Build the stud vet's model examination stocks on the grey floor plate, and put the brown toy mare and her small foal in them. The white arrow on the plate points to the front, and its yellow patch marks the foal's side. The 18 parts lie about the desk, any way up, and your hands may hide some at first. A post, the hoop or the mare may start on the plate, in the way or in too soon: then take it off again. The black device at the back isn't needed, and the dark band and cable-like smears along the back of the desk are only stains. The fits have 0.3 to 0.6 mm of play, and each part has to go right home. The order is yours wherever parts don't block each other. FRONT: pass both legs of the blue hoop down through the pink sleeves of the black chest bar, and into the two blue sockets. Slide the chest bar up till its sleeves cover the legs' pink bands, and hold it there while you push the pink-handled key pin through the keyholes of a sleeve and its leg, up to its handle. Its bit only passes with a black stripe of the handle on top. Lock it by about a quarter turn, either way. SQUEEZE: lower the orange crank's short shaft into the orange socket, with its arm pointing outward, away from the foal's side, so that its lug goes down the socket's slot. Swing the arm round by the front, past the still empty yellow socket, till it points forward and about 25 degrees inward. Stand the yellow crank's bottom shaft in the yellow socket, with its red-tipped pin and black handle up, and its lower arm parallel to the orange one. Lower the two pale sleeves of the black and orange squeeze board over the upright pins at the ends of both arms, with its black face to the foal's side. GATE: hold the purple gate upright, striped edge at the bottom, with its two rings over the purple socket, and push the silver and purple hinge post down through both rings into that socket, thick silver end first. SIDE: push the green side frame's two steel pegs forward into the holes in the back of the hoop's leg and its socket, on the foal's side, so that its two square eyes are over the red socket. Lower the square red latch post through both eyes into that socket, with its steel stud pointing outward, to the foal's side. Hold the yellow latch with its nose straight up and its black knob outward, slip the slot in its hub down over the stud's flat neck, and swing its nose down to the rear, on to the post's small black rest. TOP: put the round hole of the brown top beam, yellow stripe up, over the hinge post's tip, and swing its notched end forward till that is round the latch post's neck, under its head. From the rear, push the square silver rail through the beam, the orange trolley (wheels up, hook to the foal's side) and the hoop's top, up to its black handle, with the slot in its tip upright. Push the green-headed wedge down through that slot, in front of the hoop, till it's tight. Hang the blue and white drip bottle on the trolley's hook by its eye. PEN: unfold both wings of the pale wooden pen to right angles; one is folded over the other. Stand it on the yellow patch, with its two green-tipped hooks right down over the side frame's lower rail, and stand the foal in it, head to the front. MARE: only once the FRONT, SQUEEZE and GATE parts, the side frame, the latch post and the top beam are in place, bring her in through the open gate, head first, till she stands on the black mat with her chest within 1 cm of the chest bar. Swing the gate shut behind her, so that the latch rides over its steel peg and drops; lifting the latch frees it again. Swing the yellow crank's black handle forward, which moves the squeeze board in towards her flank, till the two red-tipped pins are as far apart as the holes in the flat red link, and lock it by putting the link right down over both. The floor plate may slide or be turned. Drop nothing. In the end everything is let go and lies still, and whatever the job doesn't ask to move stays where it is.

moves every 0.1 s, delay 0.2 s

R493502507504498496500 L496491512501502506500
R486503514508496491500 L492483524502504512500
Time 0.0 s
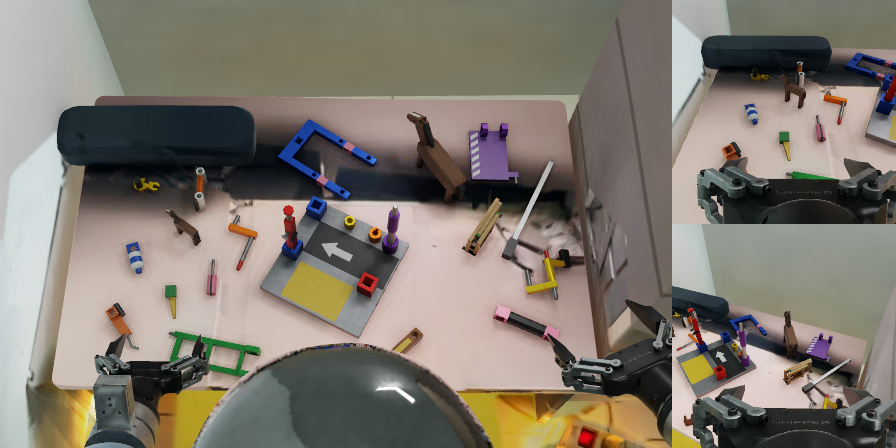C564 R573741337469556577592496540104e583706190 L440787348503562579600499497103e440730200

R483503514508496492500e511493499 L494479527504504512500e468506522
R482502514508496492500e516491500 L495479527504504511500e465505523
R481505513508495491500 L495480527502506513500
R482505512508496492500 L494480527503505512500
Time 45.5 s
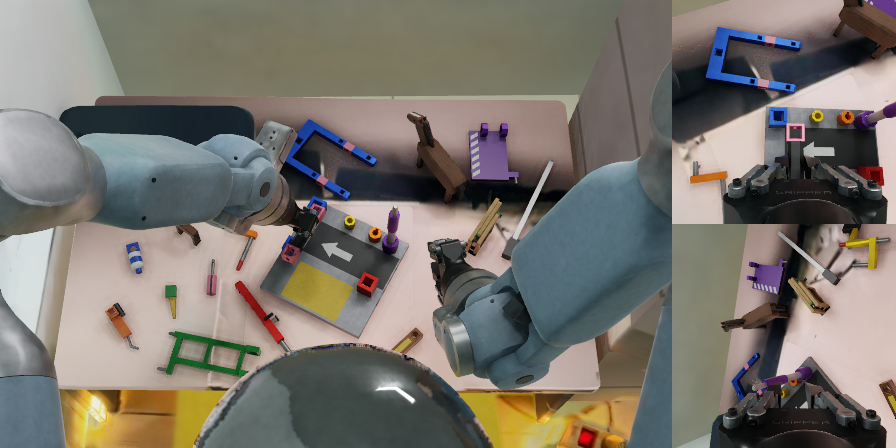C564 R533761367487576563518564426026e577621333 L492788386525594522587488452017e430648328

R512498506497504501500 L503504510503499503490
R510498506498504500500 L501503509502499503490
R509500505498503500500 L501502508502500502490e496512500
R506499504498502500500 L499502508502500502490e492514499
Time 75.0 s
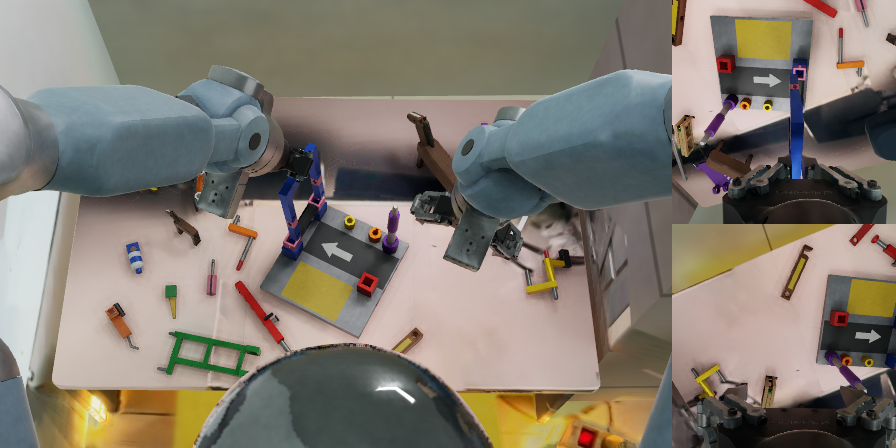C564 R541761369498598520409490539099e578608326 L490757395524590536411505545012e427624322

Le493507501
hold
hold
L499499502
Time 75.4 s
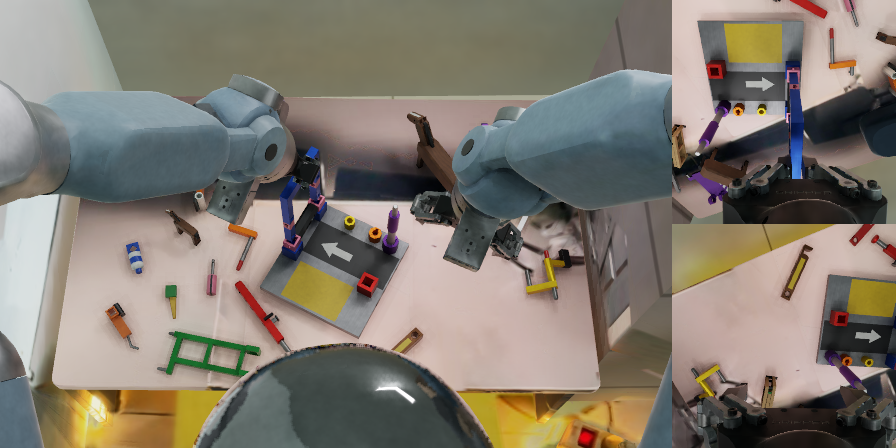C564 R541761369498598520409490539099e578608326 L490758395520591537412501547012e428626323

L499499502
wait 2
L500502502
L500505502
L501508501e490516503
L501507500e487517503
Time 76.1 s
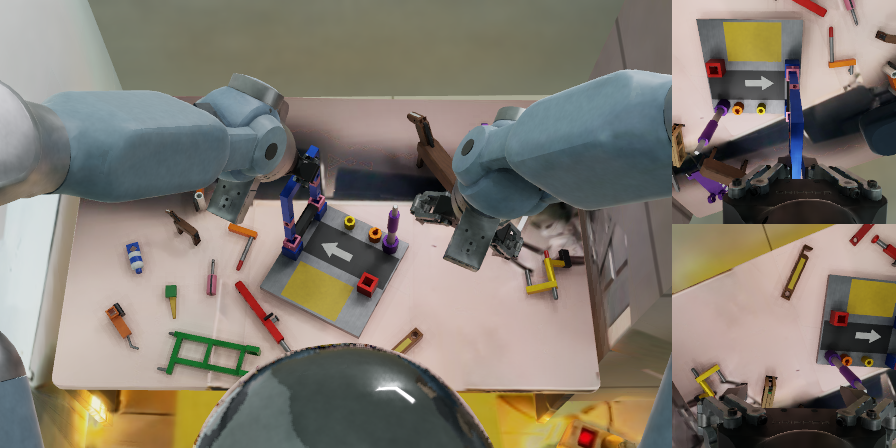C564 R541761369498598520409490539099e578608326 L490759395520590538412500547012e427627323

L502504499
L502501500
hold
hold
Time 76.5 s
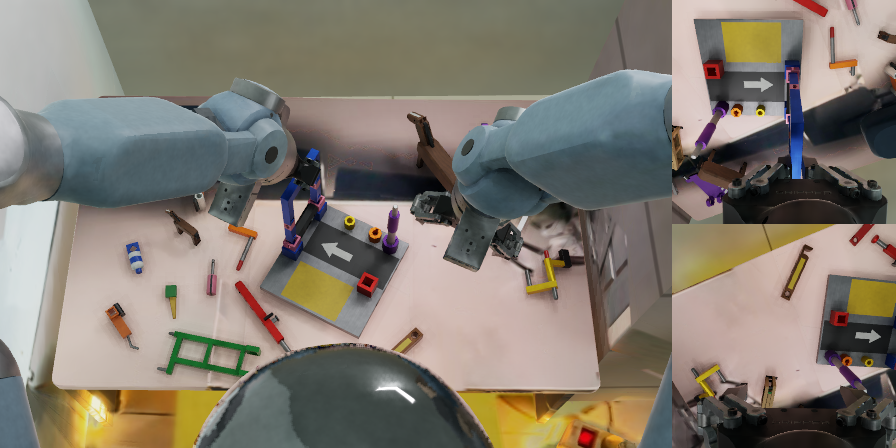C564 R541761369498598520409490539099e578608326 L490760395520590538412500547012e425631323

hold
L501500499
hold
hold
Le494505500
Le494505500
L501501498
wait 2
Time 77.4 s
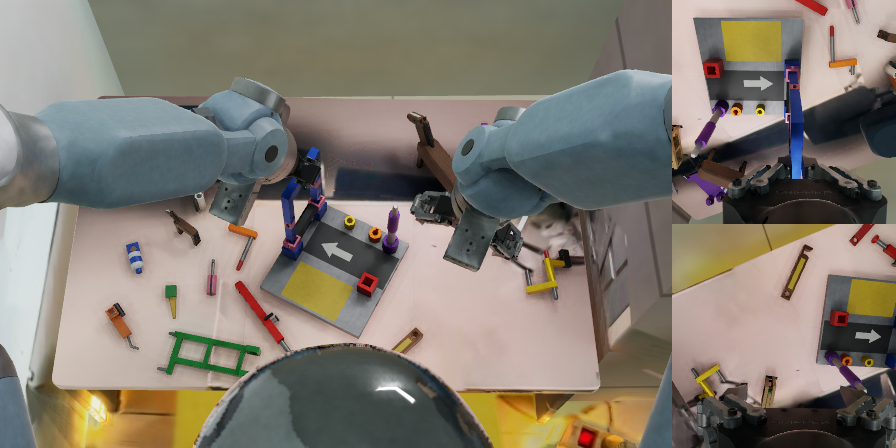C564 R541761369498598520409490539099e578608326 L490760395520590538412500547012e423632323

L501501499
L500502499
L500503500
L500503500e491512501
L500503501e489514500
L501503500
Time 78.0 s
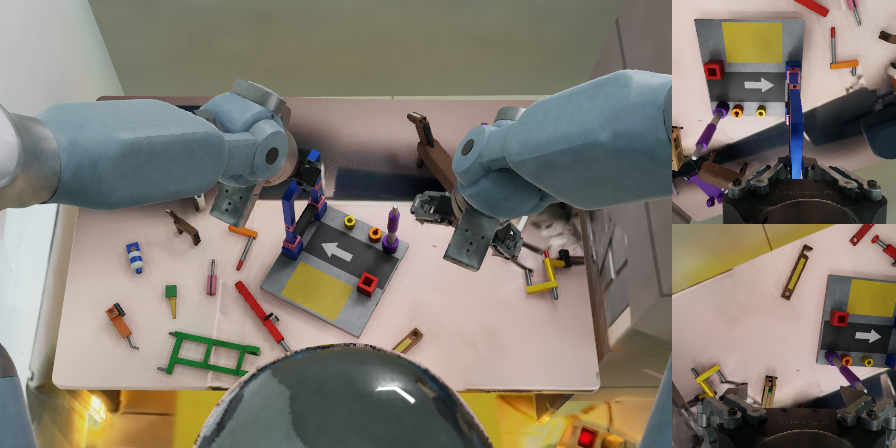C564 R541761369498598520409490539099e578608326 L490761395520590538412500547012e423633323

L501503501
L500502501
L500504500
L500506500e493513500
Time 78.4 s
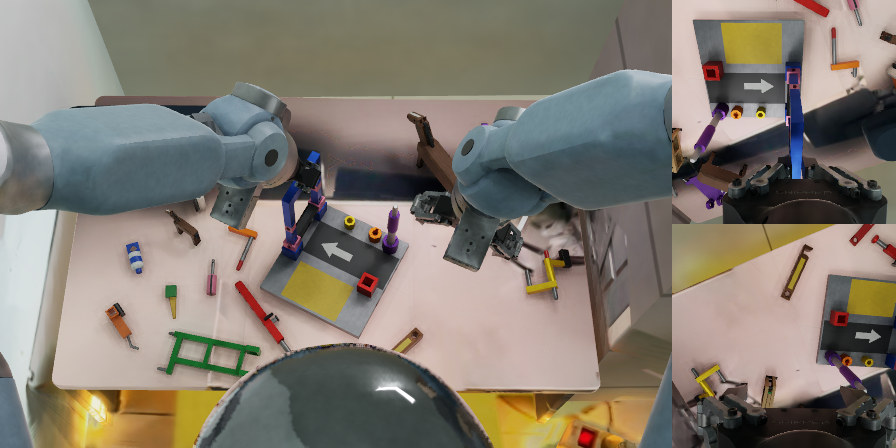C564 R541761369498598520409490539099e578608326 L490762395520591537412500547012e420637324

L500507499e492515500
L500507499
L501507500
L500508501
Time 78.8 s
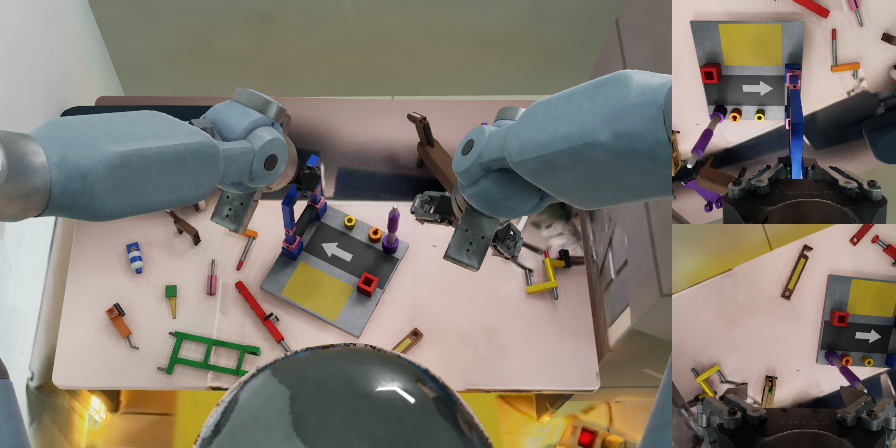C564 R541761369498598520409490539099e578608326 L490765395520591537412500547012e419640324

L500506501
L500507500e496511500
L500508500e495513500
L500508500
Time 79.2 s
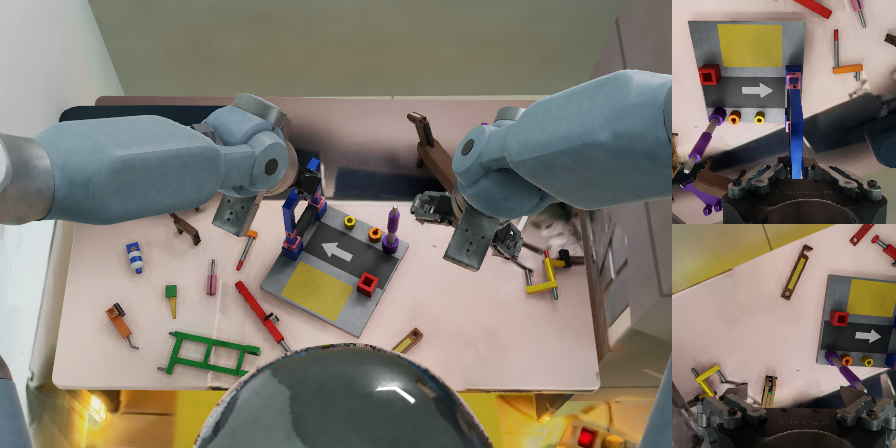C564 R541761369498598520409490539099e578608326 L490768395520590538412500547012e418643324

L500505500
L500506500
L500507500
L500508500
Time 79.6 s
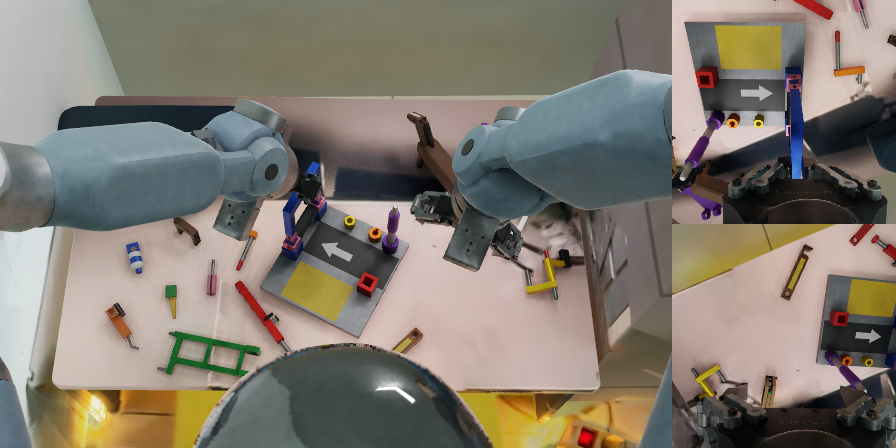C564 R541761369498598520409490539099e578608326 L490770395520590538412500547012e418646324

L500507500e497511500
L500504500e496509500
hold
hold
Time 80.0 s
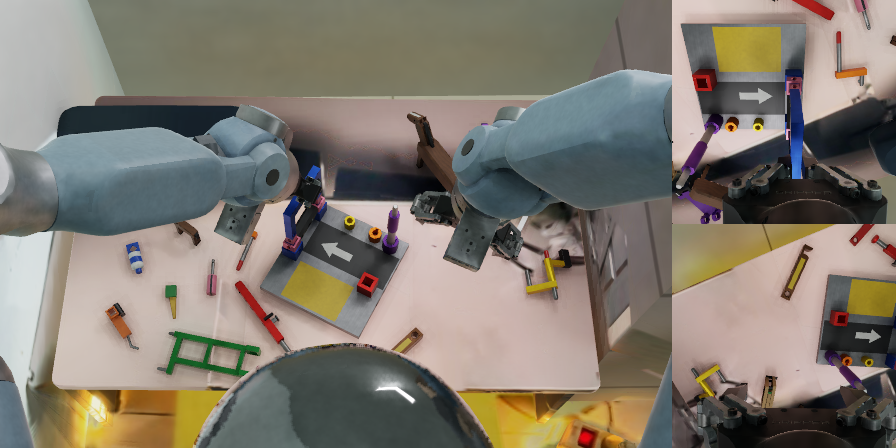C564 R541761369498598520409490539099e578608326 L490772395520590538412500547012e417648324

hold
R487507506503500505460 L500501500500500500514
R475514511505501510460 L500501500500500500512
R471518510505502511460 L500501500500500500510
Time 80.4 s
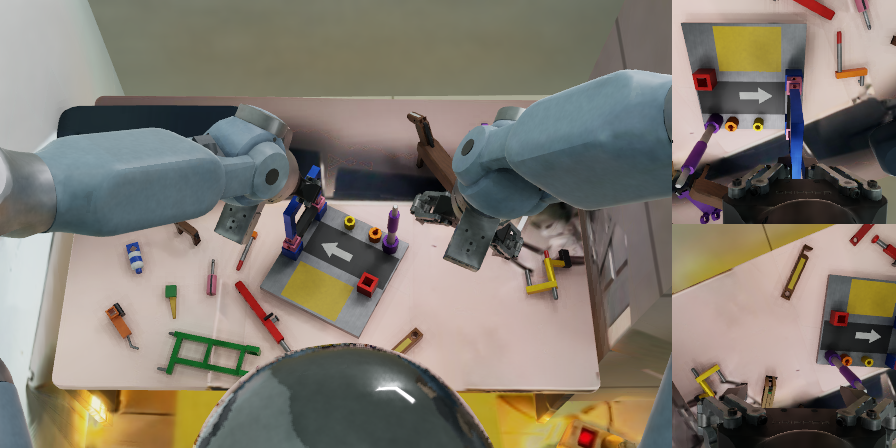C564 R539762371495597523409487539089e578610327 L490772395520590538412500547012e417649324

R470517512505502511464 L498491496
R469517512505501511476 L496483493
R471517513506502511487 L496477492
R471517512506502511500 L497478489498502501507
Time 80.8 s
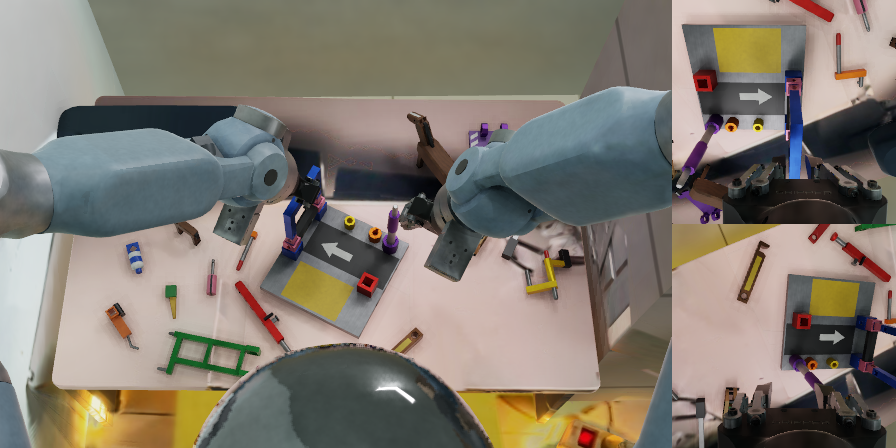C564 R526769375480593530413469539037e580619331 L489769394520590538412500547022e416647323

R470517511505502511500 L496478486495504501507
R470517512505502511500 L496478487494504501505
R471517513505502511500 L494478487492504501500
R472518513505502511500 L495478484490505501500
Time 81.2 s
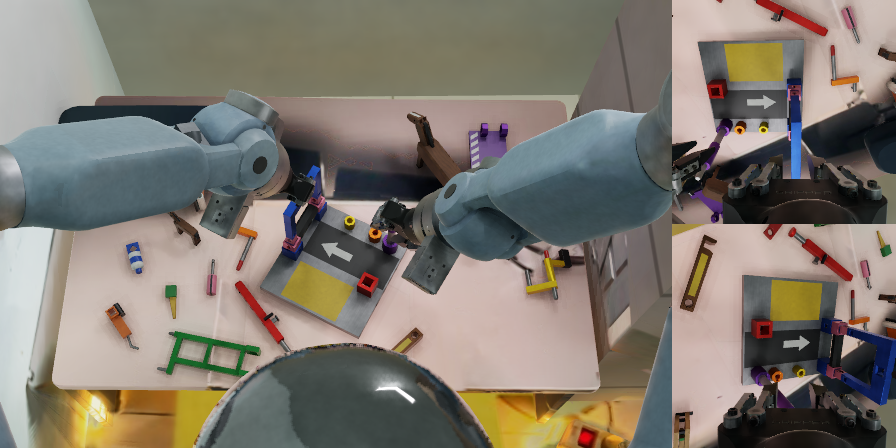C564 R513775379466586538420452537034e581631335 L487761389520593531413502550029e413640321

R472517513506502511500 L493477487490505502500e511469496
R472517513506502511500 L489481486490503502500e514466496
R471518512505502511500 L481485484490500503500
R470518513505502511500 L478489481489499503500
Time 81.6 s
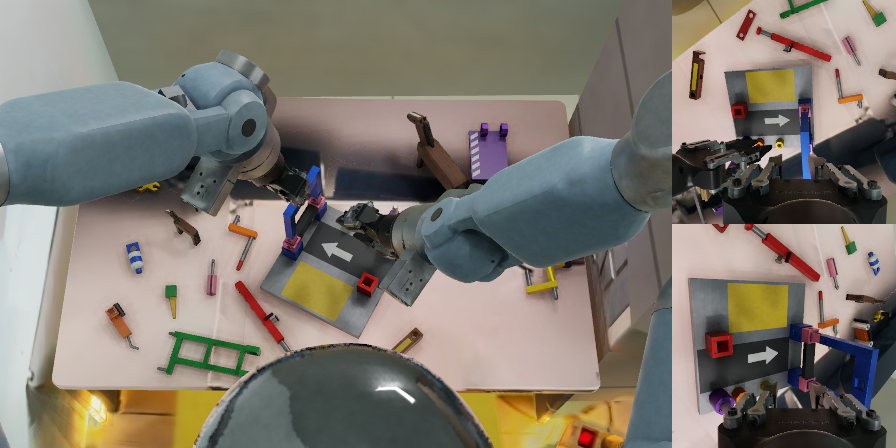C564 R501782384453576545430437535034e580645338 L486753381521597515417510555029e414631319

R483511508503501506500 L476500483492494502500e506480494
R496504504 L472511486495488503500e505482495
R500499504 L472514484496490503500
R500499502 L476518487499490502500
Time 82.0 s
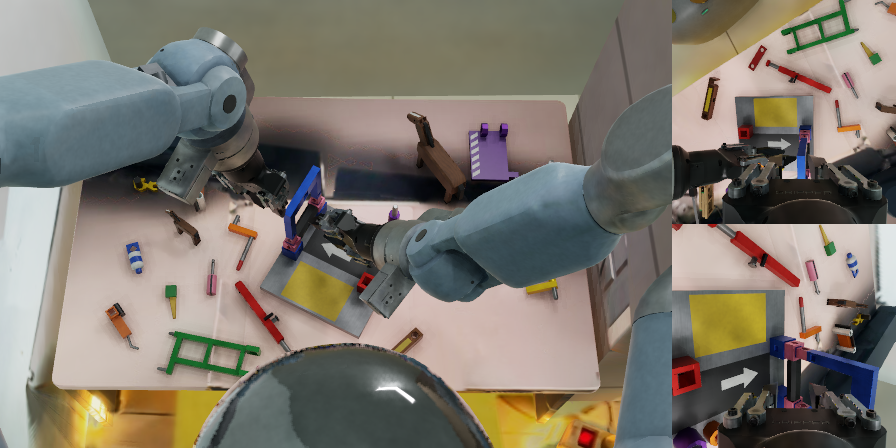C564 R494786387447570548437430533034e579655340 L477753374518598505412514546029e416624317

L476524490500487502500e500497499
L478525487499488503500e504498501
L478526490500490504500
L481529493502490503500
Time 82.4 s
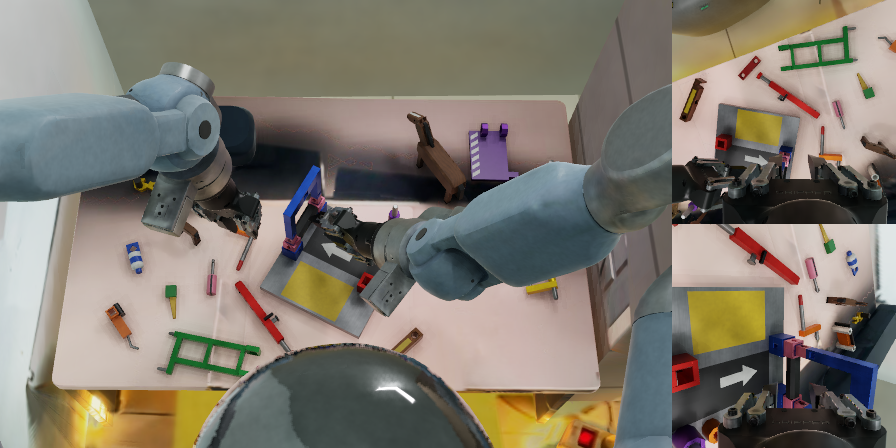C564 R494786387447570548437430533034e579655340 L468761370515599507405512530029e415624317

L479534491501489503500
L487521491500494501500
L489522494501495502500
L488528498502492503500
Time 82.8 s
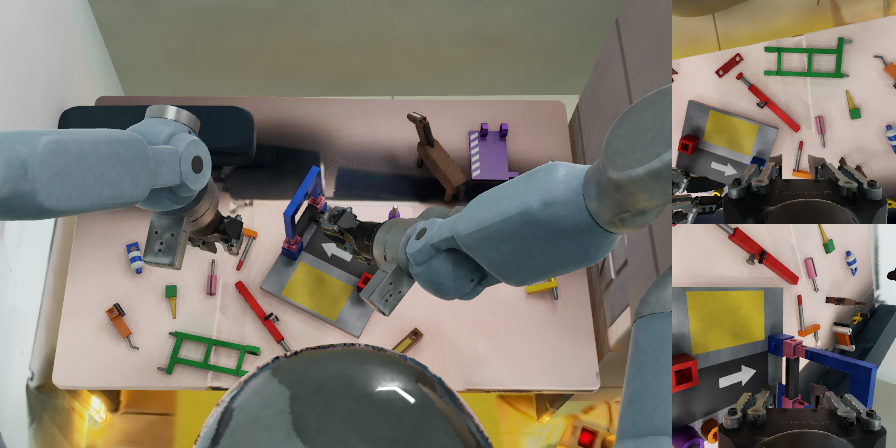C564 R494786387447570548437429533034e579655340 L461772368510599512402508517029e415629319

L486534494501492503500
L490522497501495502500
L492518498501496502500
L493517500502496502500
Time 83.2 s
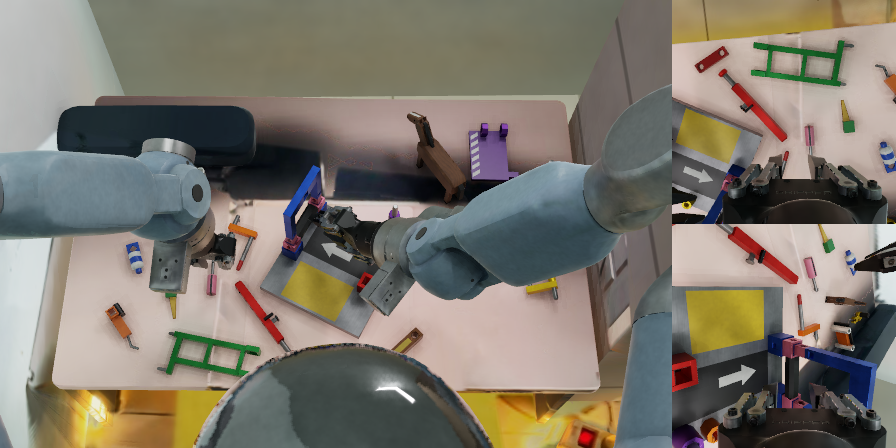C564 R494786387447570548437429533034e579655340 L457783368506599516400504508029e414635320

L492517497501496502500e496516502
L493514498501497502500e495514501
L496511500501497501500
L498508500
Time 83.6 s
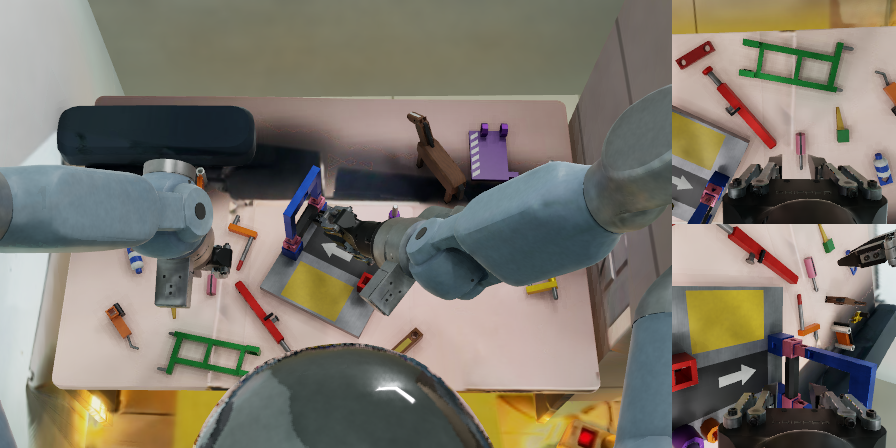C564 R494786387447570548437429533034e579655340 L455788368502598518400502504029e414639321

L498506500500498500500
L498506500
L498506499501498501500
L498506500
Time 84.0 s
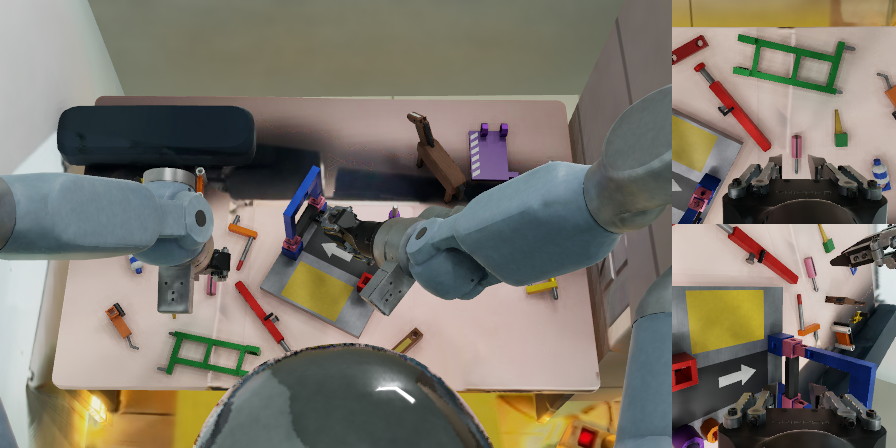C564 R494786387447570548437429533034e579655340 L454791368502598518400501501029e414642322

L499506498
L499503498e496505499
Le496503499
hold
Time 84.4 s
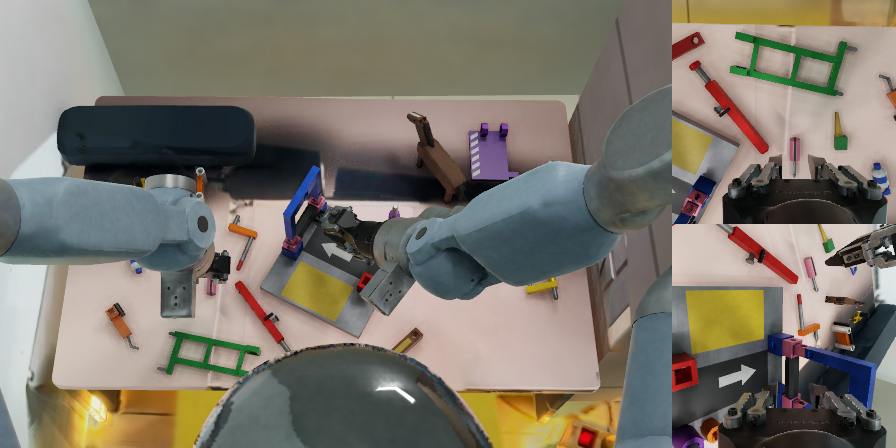C564 R494786387447570548437429533034e579655340 L453793368500598520400500500029e414643322

hold
hold
R495507504 L500509500
R492512508 L500516502
R491511507 L500516503
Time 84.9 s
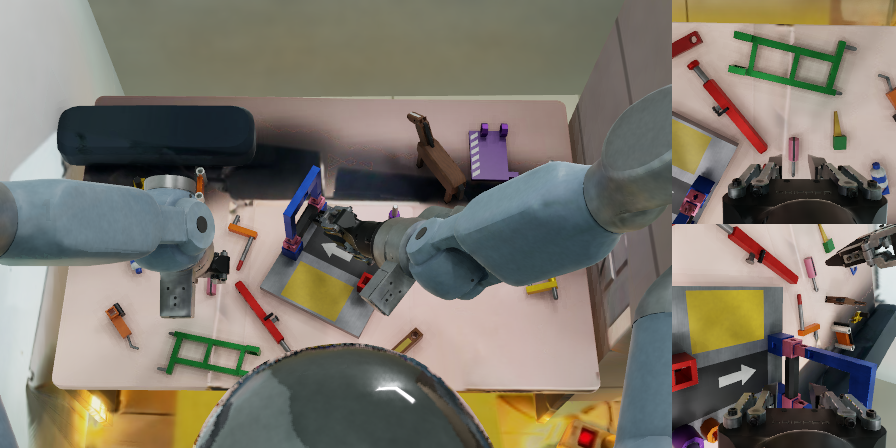C564 R494787388447570549437429533034e578656340 L453794368500598519400500500029e413645322

R494509507 L500513504
R494508505 L499511503
R495508504 L499510503
R495506503 L499508503
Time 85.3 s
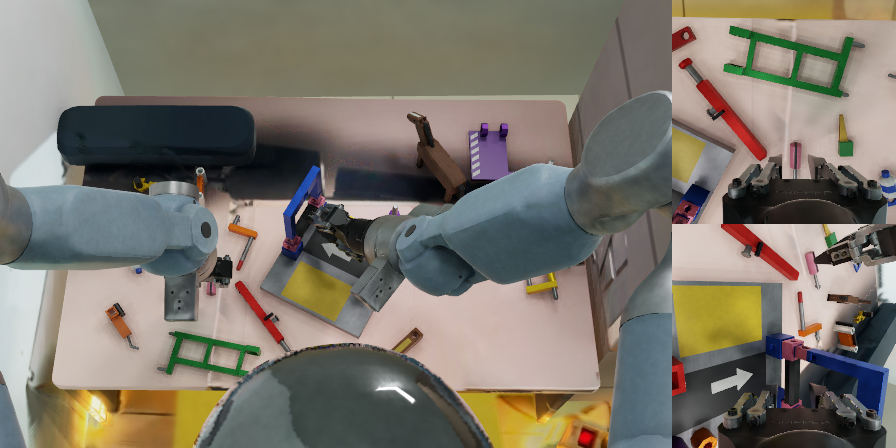C564 R490791390447569549438429533034e575660341 L454800369501598519400501500029e415649323

R497504502 L499504502e496508499
R497503501 L499504501e494508498
R497505502 L500505501
R496506502 L500506502
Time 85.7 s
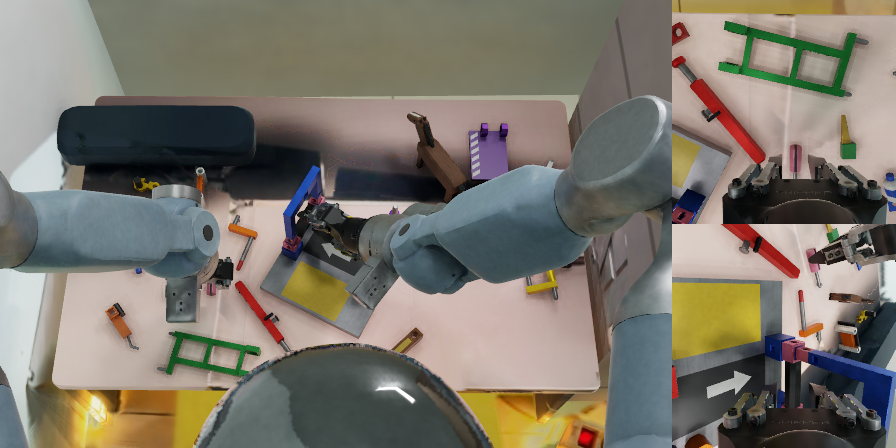C564 R489792392447569549438429533034e573662341 L453802369500598519400500500029e415652323

R497504502 L499505502
R497503501e503506499 L500503502
R498502500500500500466e503505499 L501502501500499500470
R500501500500500500466 L501501501500499500470
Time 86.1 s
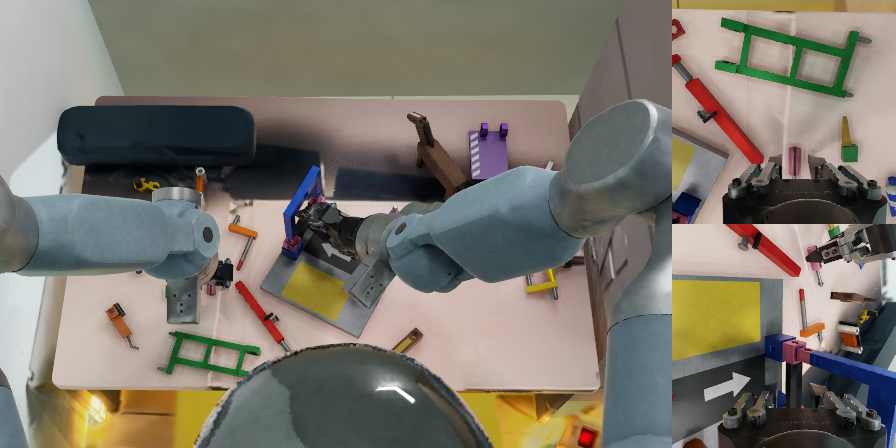C564 R488794392447569548437429533029e573663341 L453804369500598519400500499024e414654323

R501500500500500500477 L501500501500500500481
R501501500500500500483 L500500501500500500487
R501501500500500500483 L500500501500500500487
R501501500500500500483 L500500501500500500487
